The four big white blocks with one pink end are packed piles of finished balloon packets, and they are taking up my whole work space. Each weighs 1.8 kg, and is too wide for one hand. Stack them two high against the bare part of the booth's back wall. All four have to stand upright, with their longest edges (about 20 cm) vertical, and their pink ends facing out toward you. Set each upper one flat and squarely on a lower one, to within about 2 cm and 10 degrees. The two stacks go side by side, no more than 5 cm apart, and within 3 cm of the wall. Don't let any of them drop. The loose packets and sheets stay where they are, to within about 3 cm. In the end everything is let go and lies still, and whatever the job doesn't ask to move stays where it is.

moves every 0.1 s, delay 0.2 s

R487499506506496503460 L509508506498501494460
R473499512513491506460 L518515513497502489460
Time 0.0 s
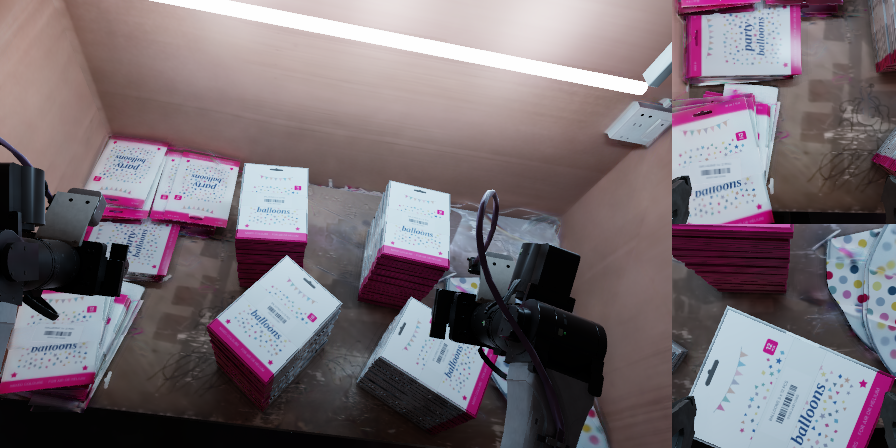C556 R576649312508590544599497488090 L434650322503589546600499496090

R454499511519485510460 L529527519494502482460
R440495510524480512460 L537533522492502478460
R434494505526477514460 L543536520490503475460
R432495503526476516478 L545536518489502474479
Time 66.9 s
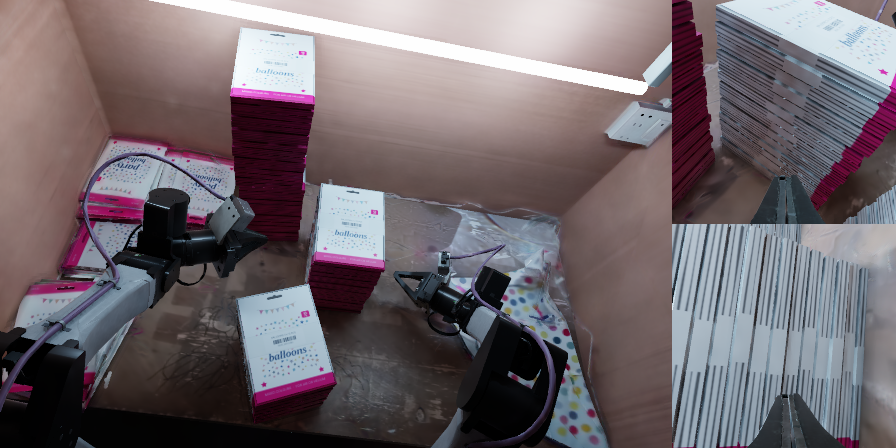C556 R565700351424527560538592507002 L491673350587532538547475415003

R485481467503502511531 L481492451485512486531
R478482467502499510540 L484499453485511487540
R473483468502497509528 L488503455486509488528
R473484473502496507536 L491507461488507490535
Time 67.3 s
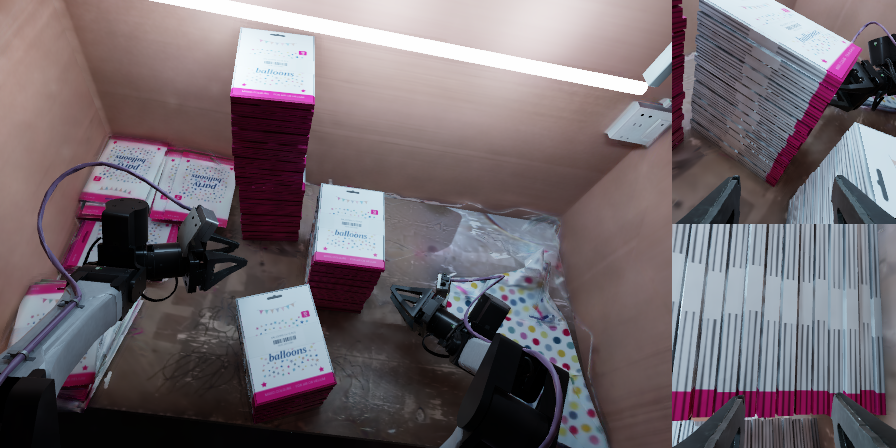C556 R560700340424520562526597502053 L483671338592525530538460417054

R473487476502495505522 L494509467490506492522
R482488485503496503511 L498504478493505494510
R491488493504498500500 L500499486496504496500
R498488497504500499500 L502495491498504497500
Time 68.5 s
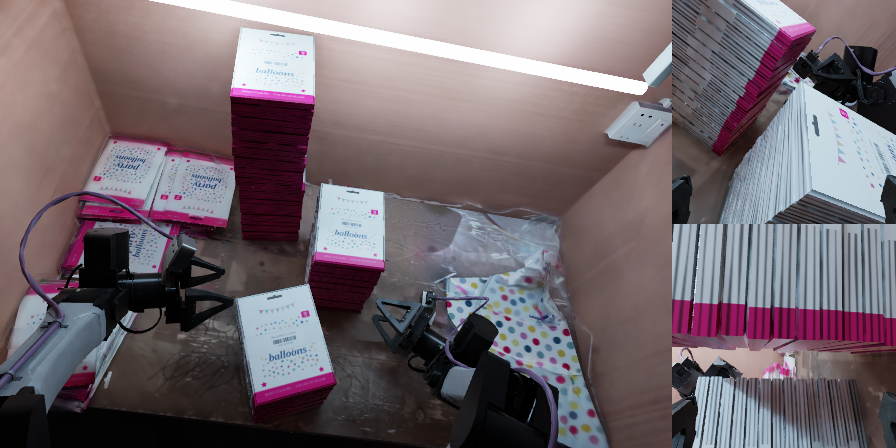C556 R552696331420513558519598503088 L481674327596519522528446421089

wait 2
R491499494499498501500 L499507492497500499500
R482498489497497503500 L497514482493501498500
R473498483496495504500 L497526471489502497500
R471497482495495505500 L497534466486502497500
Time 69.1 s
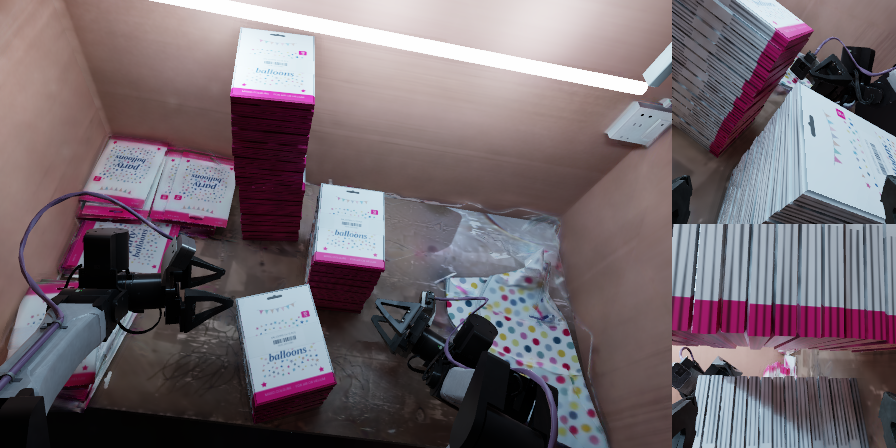C556 R549697330419513557517598502088 L481675325596518521528445421089

R473498483495496505500 L501538462484503497500
R475499484494497504500 L503539461483503498500
R477498485495498504500 L507537458483504499500
R479497486495499503500 L509537456482505499500
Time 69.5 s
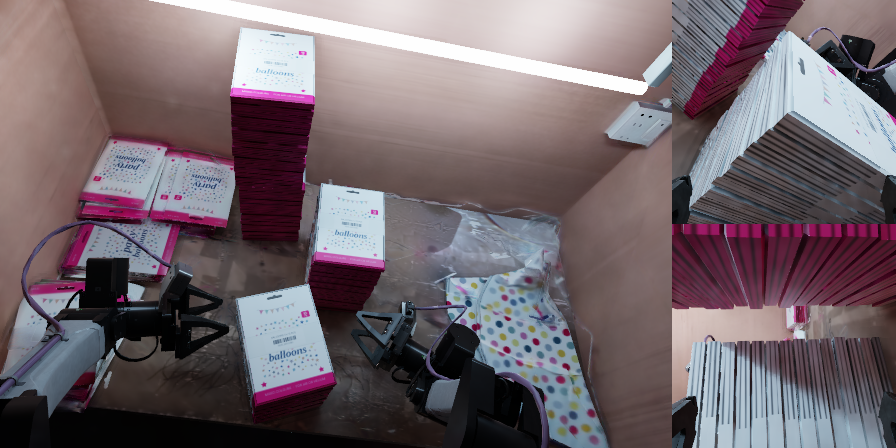C556 R539697322414512550511599495088 L480685314597518516525434429089

R481500487494499502500 L510534457482506499500
R483502487494499502500 L510530459483506499500
R484502493496501501500 L514520474488504500500
R483503498497503500500 L519512486492502500500
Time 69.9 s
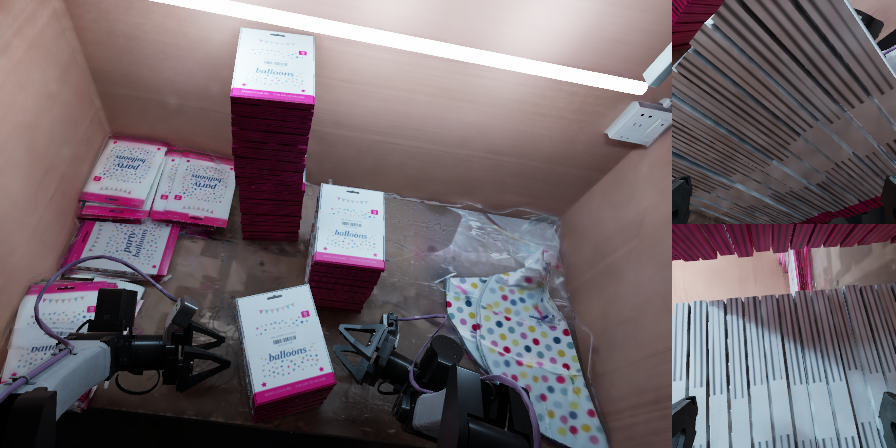C556 R530697315411512544508599489088 L483695302598520509521423440089

R486502503499503499500 L518505499497501500500
R491502506500504499500 L513500510
R495503506500504500500 L509499514501497501500
R495504504499504500500 L509502510500497502500
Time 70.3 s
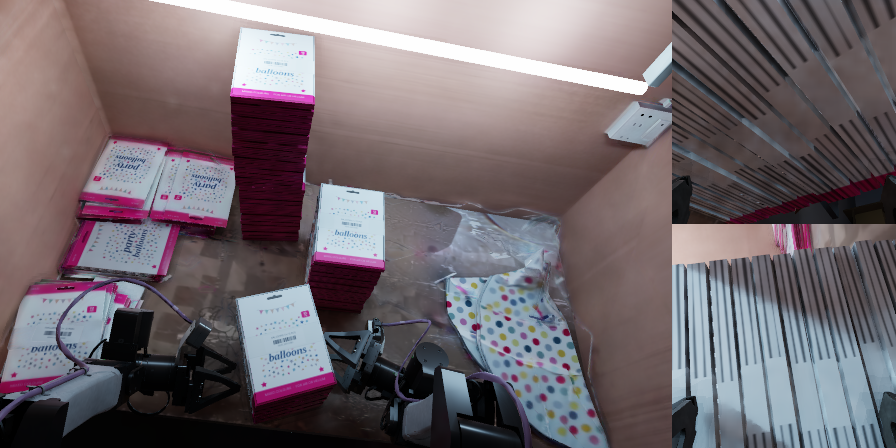C556 R524697312410512541508599488088 L488697296598518503517419444089

R489503493498496501500 L509503508501498502500
R481502481497489503500 L508502510503498502500
R475499469498480504500 L507497511506499501500
R470495458498473506500 L508492512511500500500
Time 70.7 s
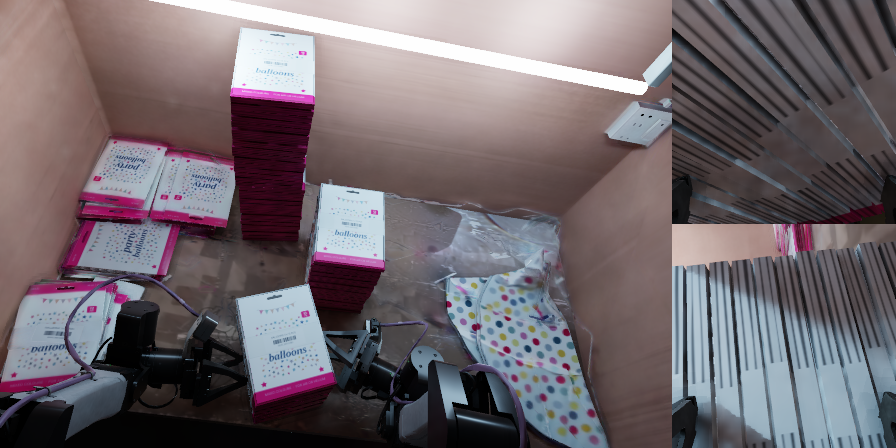C556 R524697312411512543507599487088 L491696298598517503516419444089

R467491450501468506500 L509484511515503498500
R464486443504462507500 L511477511519505495500
R465482442507461507500 L511470510522507493500
R465478441510460506500 L512464509524509491500
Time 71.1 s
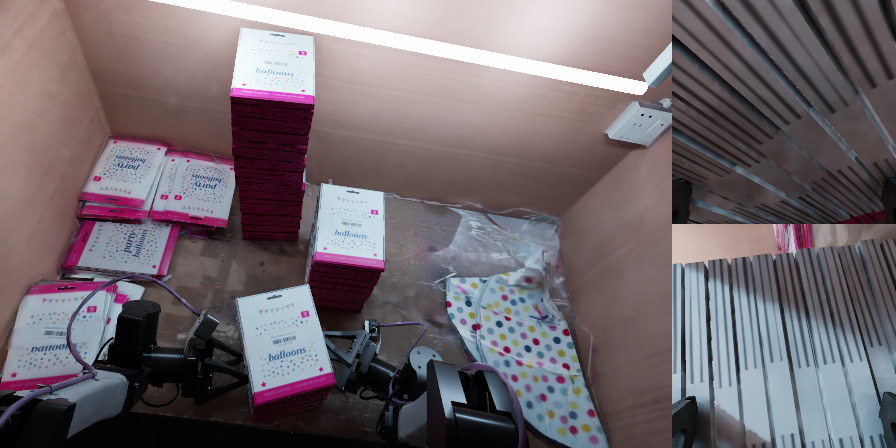C556 R523697312410512543507599487088 L491696298598517503516419444089

R466473442511460506500 L512459508525509491500
R466470442512460506500 L511455508525510491500
R466466442512460505500 L511451506525510491500
R467464442512460505500 L511449505525510491500
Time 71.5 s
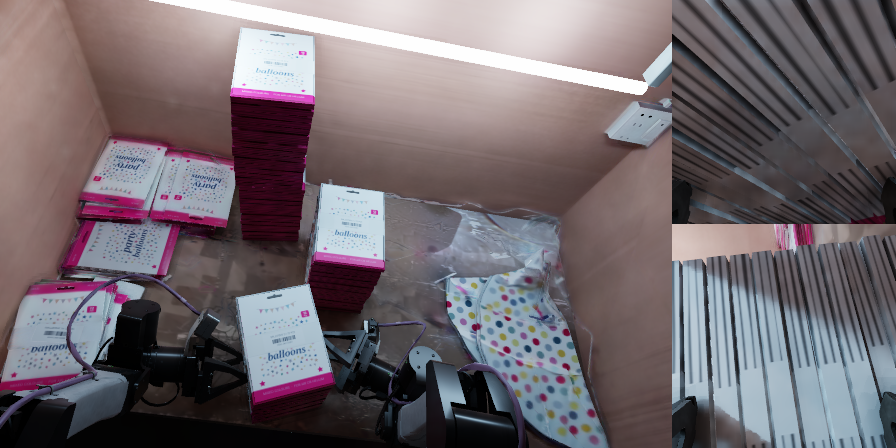C556 R523696312410511542507599487088 L491695299598517504516419444089

R467465443512460504500 L512449505524510491500
R467467443510460504500 L512450505522511492500
R467469443508460504500 L512452504520511492500
R467469443508460503500 L512451504519511493500
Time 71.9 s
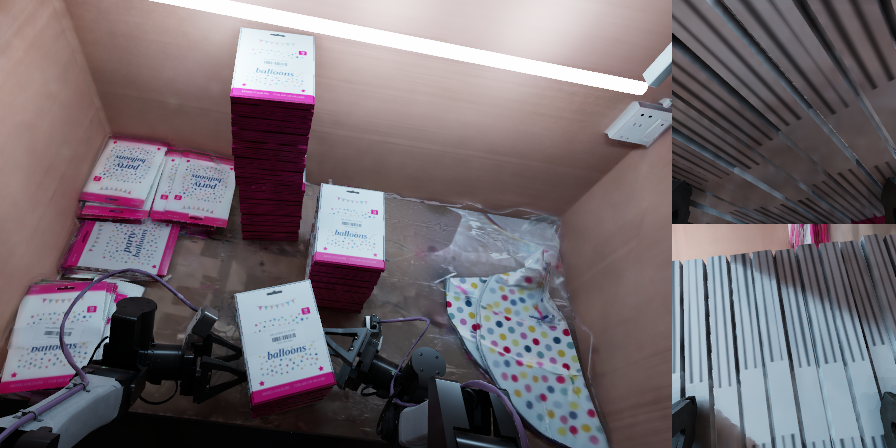C556 R522691312410509543506599492088 L491690299599516505516422440089

R467466444510459502500 L512450502520511492500
R467463444510459502500 L511448501520510492500
R467467445510459502500 L512453501520510492500
R467473444510459501500 L512458501519511493500
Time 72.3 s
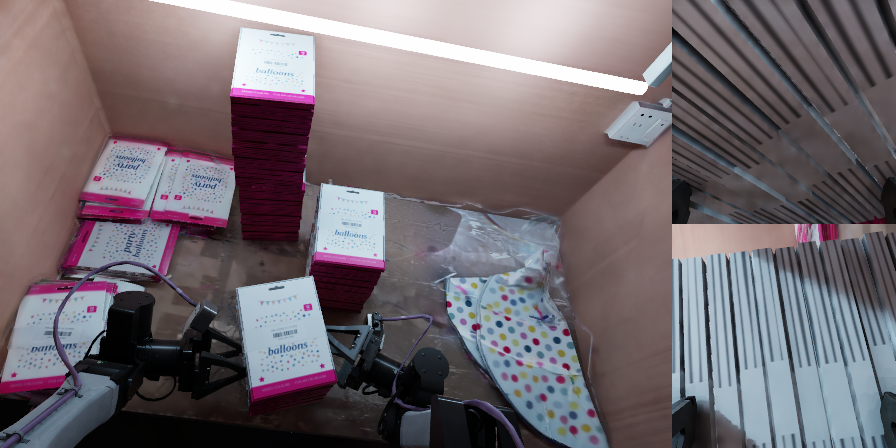C556 R522687312410508543504600492089 L491685299599516505516422440089

R468478445509459501500 L512463501518511493500
R467480444509459501500 L512465500518511493500
R467479444511459501500 L512466500520511492500
R468478445512459501500 L512465501521511492500
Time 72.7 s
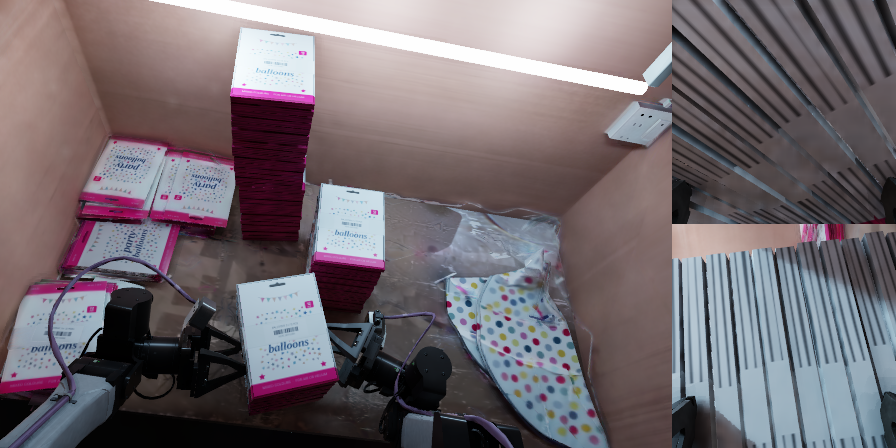C556 R522686312410508543503599490089 L491684299599516505516421441089

R468477445512459501500 L512465501521511492500
R467477445512459501500 L512465501521511492500
R467471444512460500500 L511461499520511492500
R466465443513461500500 L510456498520511492500
R465455442514462500500 L508448496519511491500
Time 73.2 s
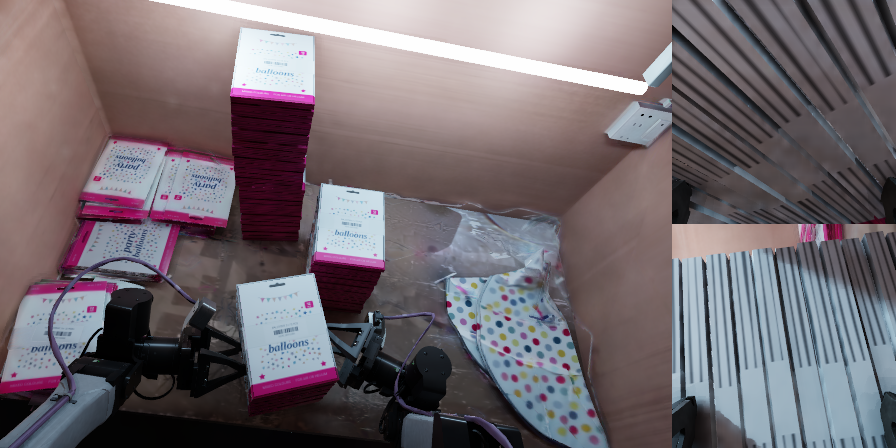C556 R522686311410508543503599489089 L491684299599516505516420442089

R465448442515463500500 L507443494519511491500
R464443442514463499500 L506441493517510491500
R464441443514463499500 L506441492515510492500
R465438443513463500500 L506441492514509492500
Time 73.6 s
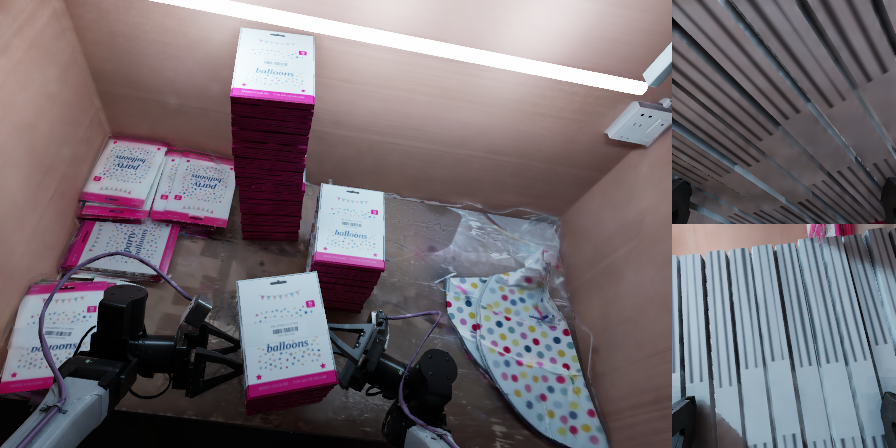C556 R522677309411507544504600492089 L490676298599513505513422439089

R465436443512463500500 L506441493512507493500
R466435443512462501500 L507442494511506493500
R467431443513463501500 L508441497511506494500
R469431443515463501500 L509441500513505494500
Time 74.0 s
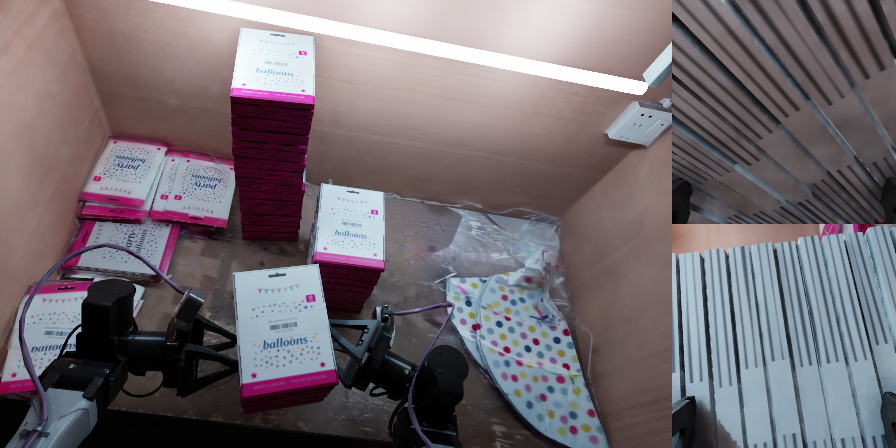C556 R521667307411509544506599492089 L489666297599509505511422439089

R470431443516463501500 L509443501513505494500
R470430442517463501500 L510444500514504494500
R470430441518463501500 L511444500514504494500
R471427441519464501500 L512441501515504494500
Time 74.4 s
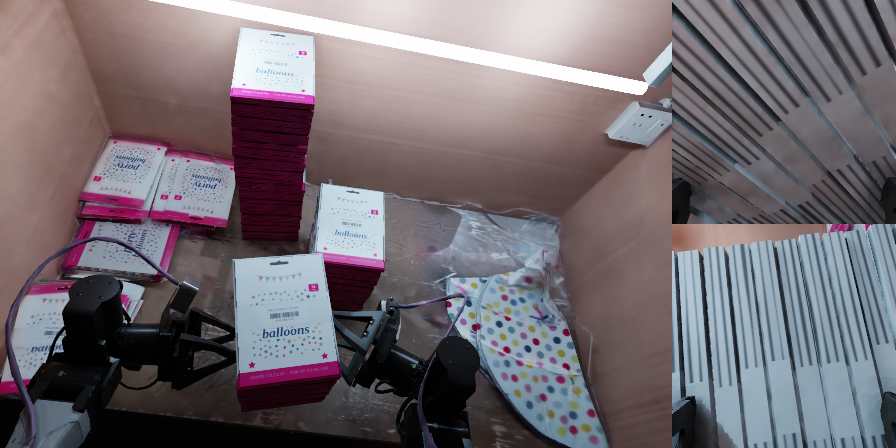C556 R521659307411510545505599489089 L489657298600506507509420441089

R472424441520464501500 L513439501515504494500
R473422442520465500500 L515437502516505493500
R474421442521466500500 L517436502515505493500
R475419444520467500500 L519434503515506492500
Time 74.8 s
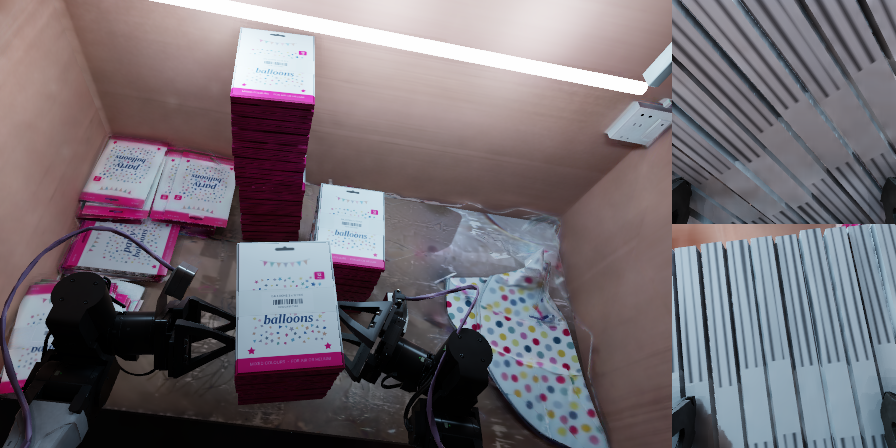C556 R522649307412510546504599487089 L490648300600502507506419442089

R475418446521467500500 L520433503514506492500
R477416452520468499500 L525430505514507491500
R478416458520469499500 L529429508514507490500
R481418469519469498500 L538430514513508488500
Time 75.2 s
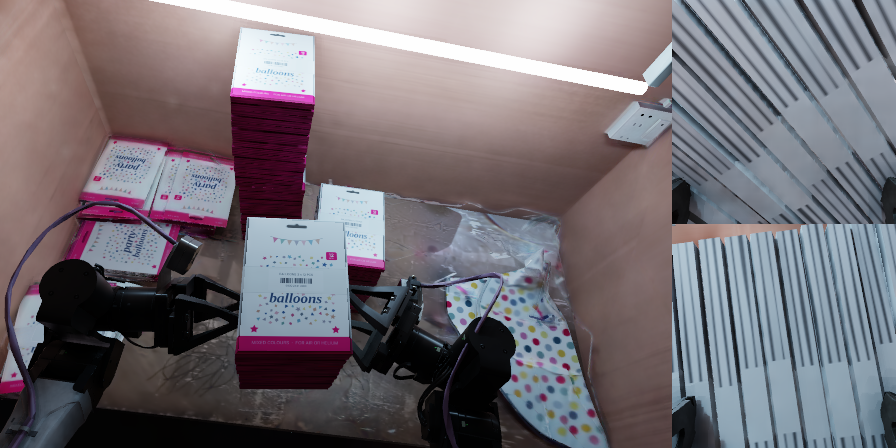C556 R525637309413509549504599489089 L492636304600498503500420440089

R482421477519470498500 L545431517513508486500
R484426487518470498500 L556437519512508484500
R483431492519470498500 L564441517513509482500
R480438497519468498500 L572449513513508480500
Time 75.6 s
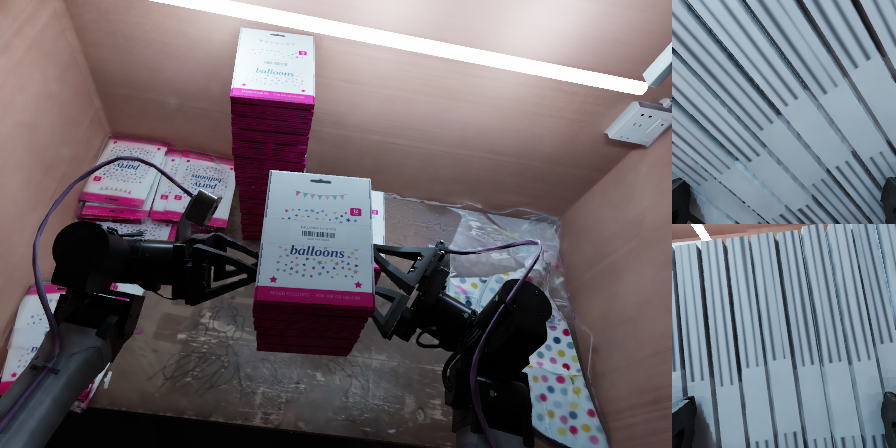C556 R532624321417510555504599489089 L499624318600493500494420440089

R476442501519466498500 L578453508513507479500
R466448504520463497500 L580461502513505479500
R457451505521461497500 L583465495514505479500
R443460500522458497500 L577476485516505480500
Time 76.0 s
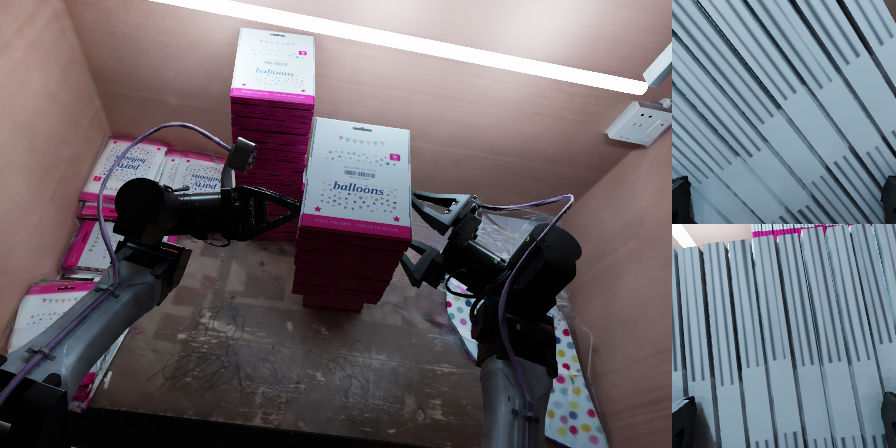C556 R545622341422511562503599487089 L511622340598482510491419442089

R432468495523456497500 L574485476517505481500
R423470482523454497500 L568488461517508484500
R416466473523453497500 L564486451519511486500
R411453458524453497500 L558474438521516488500
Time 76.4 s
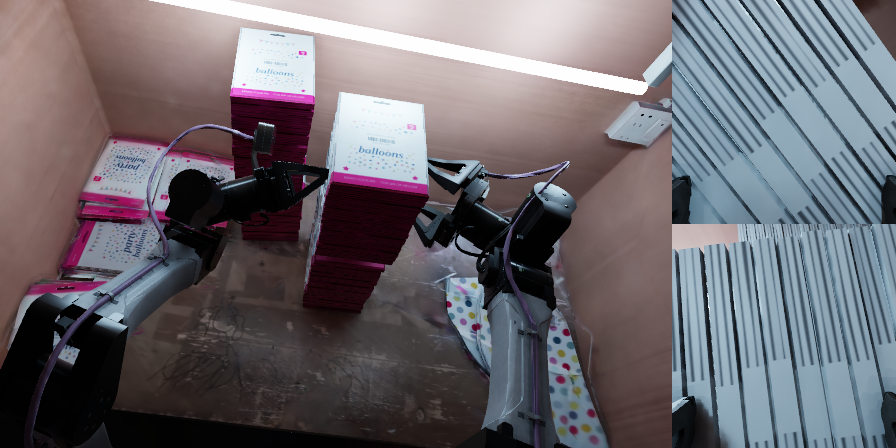C556 R552630359423511562503599485089 L519629358592473529494418443089

R408442448526453497500 L555464428522520489500
R407437442526453497500 L554460422523522491500
R407437440525453497500 L554460420523523492500
R408440439524453497500 L556463420521524493500
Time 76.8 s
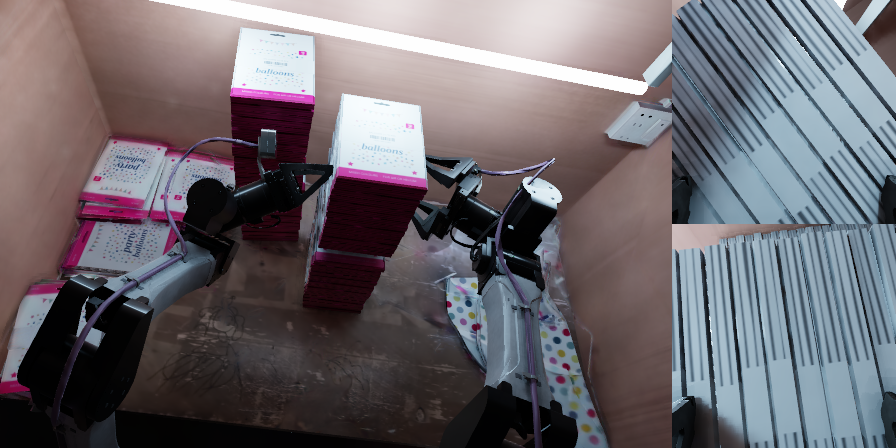C556 R553634364422511562503599486089 L519632362588470535495419442089

R409442439523453497500 L556464420521525494500
R408443439522453497500 L556465419520525495500
R409444439522453497500 L556467419520526495500
R409445439522453497500 L557467419520526495500
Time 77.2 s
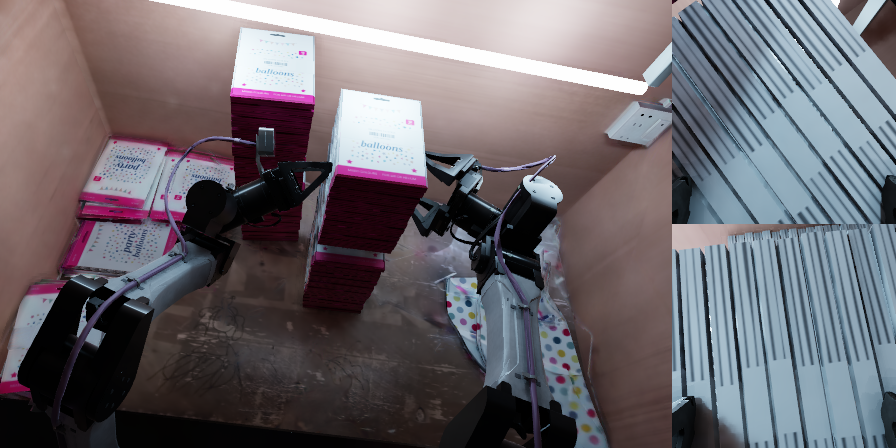C556 R552632364422510562503599488089 L519631363588468536495420441089

R409445439522453497500 L557467419520526496500
R409446439521453496500 L557469419519526496500
R410448438521454496500 L557470419519527497500
R410448438520454497500 L558470419519527497500
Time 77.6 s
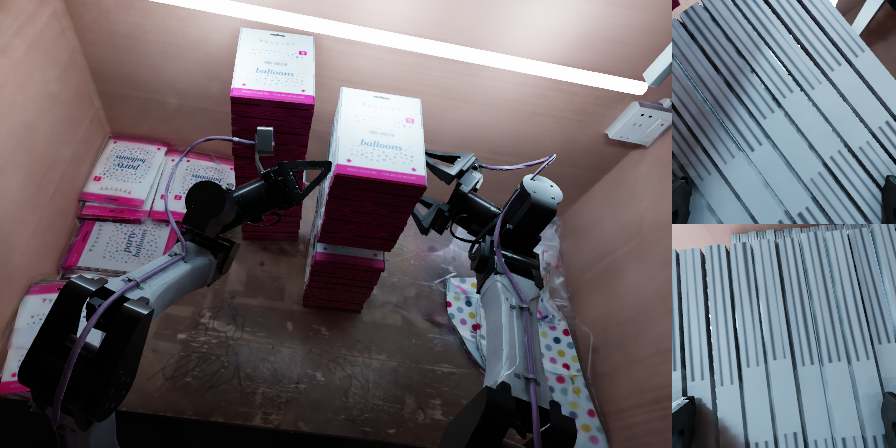C556 R552632365422509562503599489089 L519630363587467537495420440089

R410448438520454497500 L558470419519527497500
R410449439520454497500 L558470419519527497500
R410449438520454497500 L558471419519527497500
R410449438520454497500 L558471419519527497500
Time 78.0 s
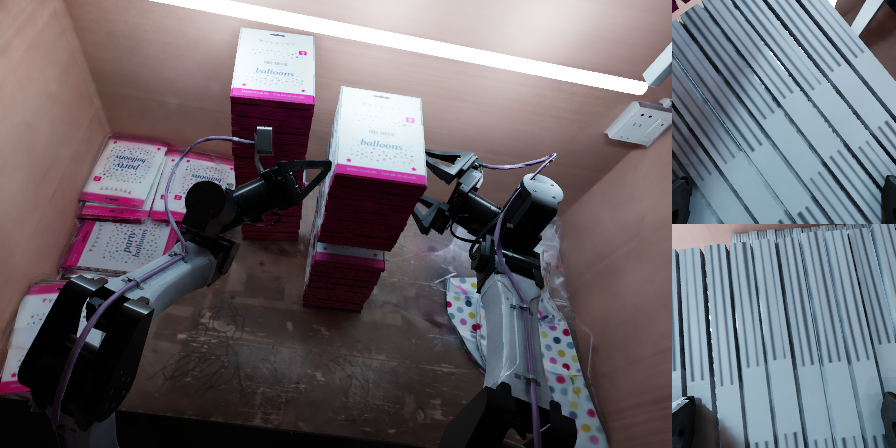C556 R552631365422509562503599489089 L518630363587466537495420440089

R409452439520455497500 L557473419518528497500
R408454440519456497500 L557476420518530498500
R407461441519457497500 L557482420518531498500
R406468442519458497500 L557488421518531498500
R407472443519458498500 L557492421518531499500
R406471442519457497500 L556491418519531498500
R406466443521456497500 L554488417520530498500
R406464444522456496500 L553487417521530498500
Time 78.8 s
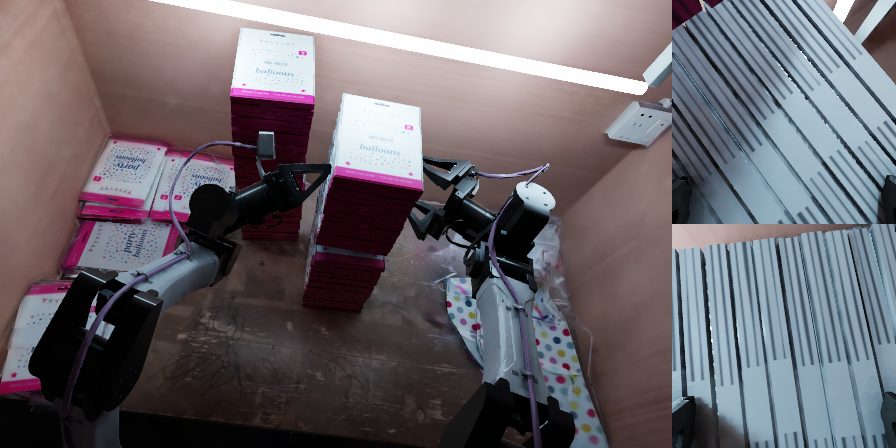C556 R553638365424511565501599485089 L519636365587468538494418443089

R414470452517460498500 L551495429516527500500
R422477461512465499500 L548503440511524501500
R435484472509471500500 L539509455507517502500
R450495483504478500500 L531517471502511502500
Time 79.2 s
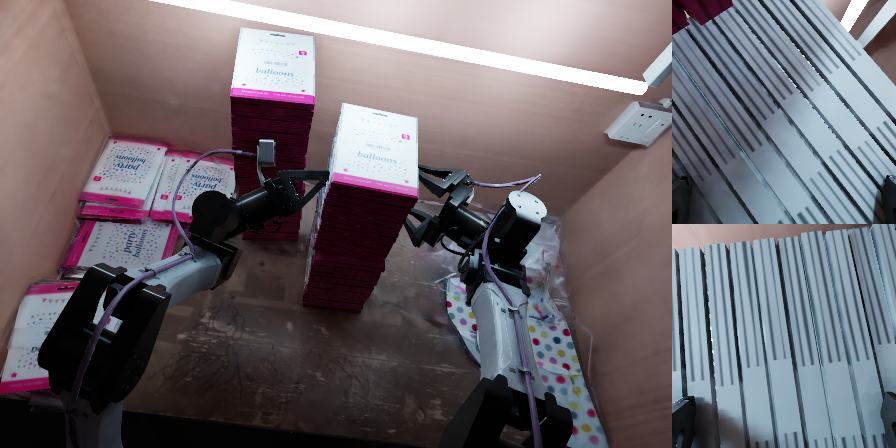C556 R553642365425511565501599484089 L519640365587468537494418444089

R465499491502485500500 L518515485500504501500
R480502499499492500500 L506513499498497499500
R492503502499495501500 L495510505498493497500
R504503505499499500500 L484506510498490496500
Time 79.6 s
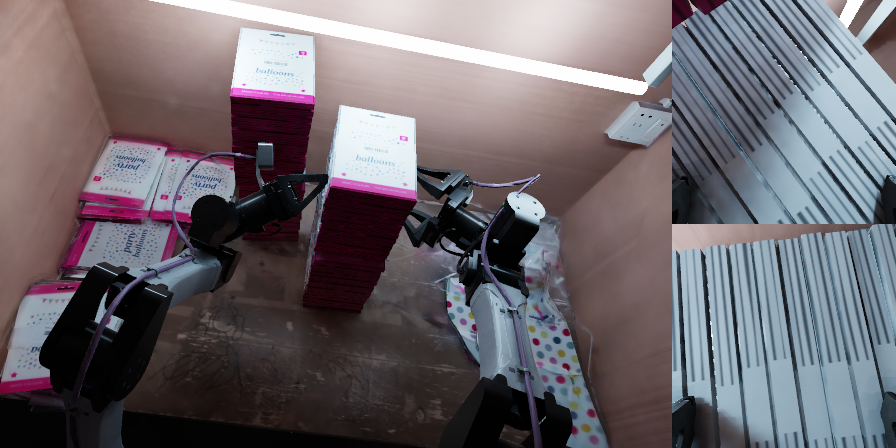C556 R553642365425511565503599486089 L519641364586467538494419442089

R515502502 L474507509498491497500
R525502499 L465505507499493497500
R522501500 L470498504501494497500
R516502502 L480489500503496496500
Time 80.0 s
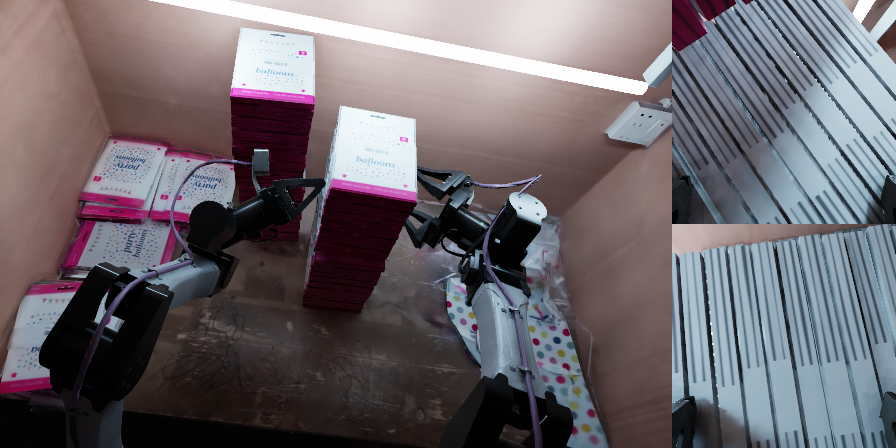C556 R554642364424511563502599485089 L515646366585469543497416445089

R507504504 L492485496504498495500
R503505505 L498486494504499496500
R504504506 L498489496503499496500
R504504507 L498490496503499496500
